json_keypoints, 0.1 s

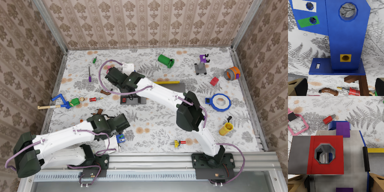R 371 95 171, 71 0 -71, 1 -100 1, 56. L 136 197 86, 36 12 -93, -36 93 -2, 72. Camera -158 1 948, 49 3 -87, 0 -100 -3
{"right": {"points": [286.0, 94.7, 255.3, 370.8, 132.7, 170.4, 371.4, 56.8, 170.9]}, "left": {"points": [92.9, 183.3, 196.7, 119.6, 240.5, 84.7, 152.6, 154.3, 86.6]}}

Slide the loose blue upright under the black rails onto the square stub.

{"right": {"points": [286.0, 94.6, 255.1, 370.8, 112.4, 170.2, 371.1, 77.0, 170.5]}, "left": {"points": [92.5, 187.8, 190.5, 120.0, 248.1, 80.2, 153.2, 161.6, 80.1]}}
